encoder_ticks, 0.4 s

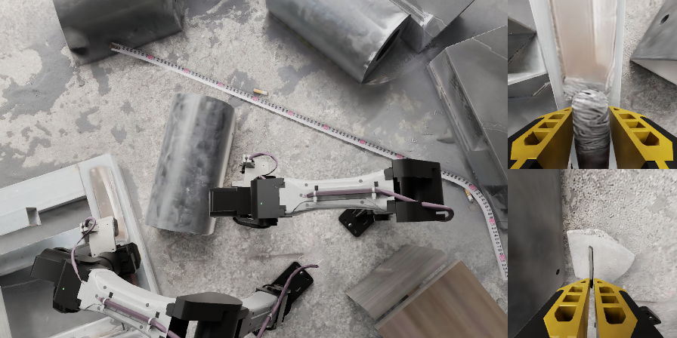R joints 48 95 68 -55 2 95, 219 64 82, 12 9 -99, -71 -68 -15, 3. L joints 32 112 89 -64 7 59, 333 365 80, 11 -6 -99, -46 -89 1, 38. Camera 182 81 981, 10 -9 -99, -69 -72 0
2594,3126,2820,1424,2071,3124,3,2412,3323,3065,1319,2123,2723,38

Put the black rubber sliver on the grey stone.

2607,3142,2843,1419,2058,3113,0,2412,3323,3065,1319,2123,2723,0
